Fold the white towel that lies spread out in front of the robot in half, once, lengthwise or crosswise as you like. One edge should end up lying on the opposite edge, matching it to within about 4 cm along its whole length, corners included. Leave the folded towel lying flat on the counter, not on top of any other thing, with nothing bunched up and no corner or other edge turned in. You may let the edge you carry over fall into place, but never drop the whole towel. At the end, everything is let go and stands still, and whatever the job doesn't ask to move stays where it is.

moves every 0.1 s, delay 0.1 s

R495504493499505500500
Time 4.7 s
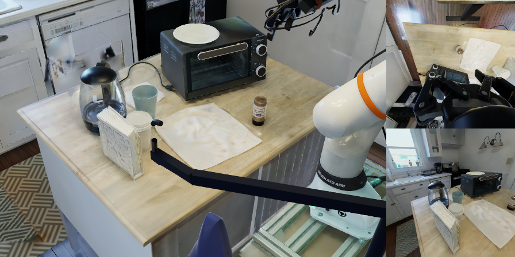C538 R564650559489598515429503430088e620570440

R490509486499510500500
R483515475498517501491
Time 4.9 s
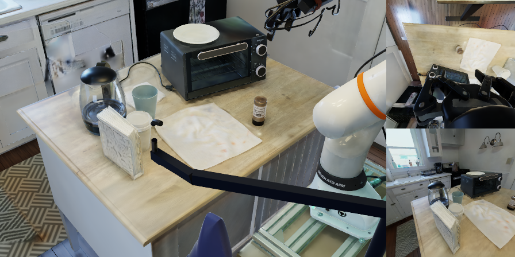C538 R564650559489598515428502431088e620570440

R479520468498522501491
R484516473499519501494
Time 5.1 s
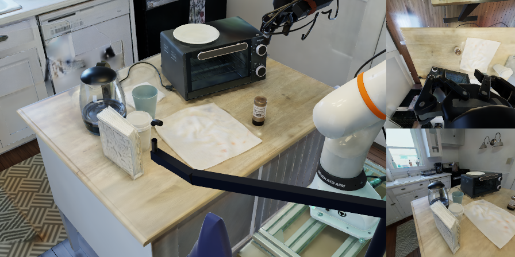C538 R561653556491599514423502437082e619570439

R485517472499520501495
R485518471499523502495
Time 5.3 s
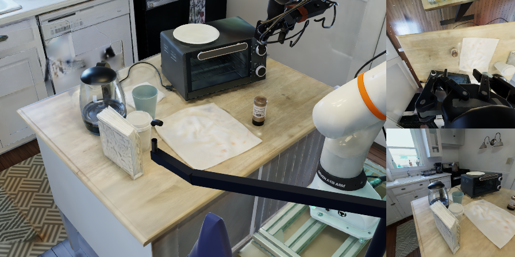C538 R557656551492599513417501444078e618571437

R488514476500519502500
R487517474500520502494
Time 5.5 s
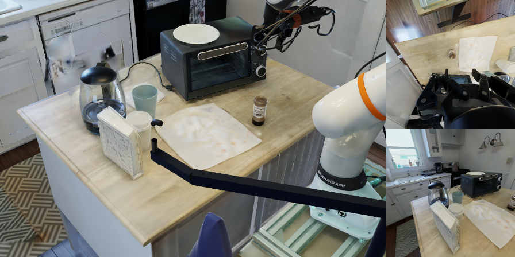C538 R555658547493599513412500452073e618571436

R485519472499523502494
R489516477500519502500
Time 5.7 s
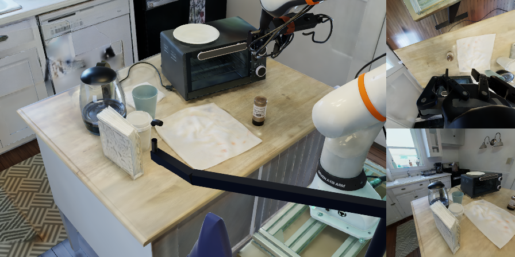C538 R552661543494599513408500461069e617571434

R487519475499521502495
R486522474499523502495
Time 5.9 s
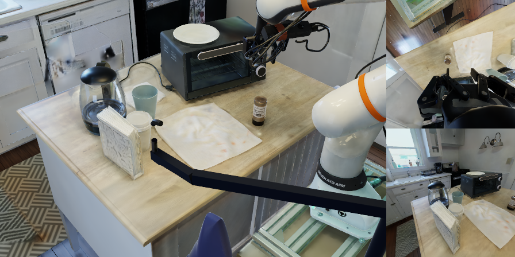C538 R550664539495599512405499469067e617572433

R489518479499519502500
R488521477500521501495
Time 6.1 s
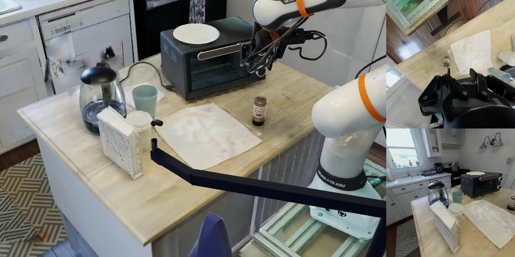C538 R547667535496599511402498479062e616572432

R487523476499523501495
R490519480500519501500
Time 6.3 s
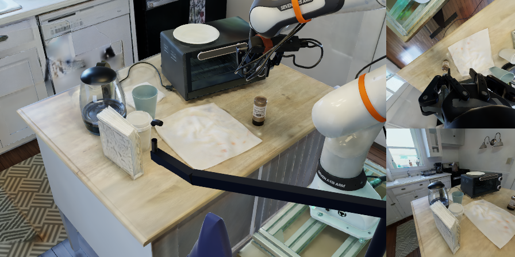C538 R545670532497599511401498488059e615572431

R489523479499521501494
R488526479499523502494
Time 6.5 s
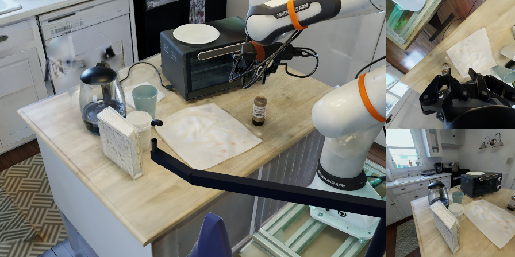C538 R543674528498599510400498498056e614572430

R490522483499519501500
R488527482498520501495
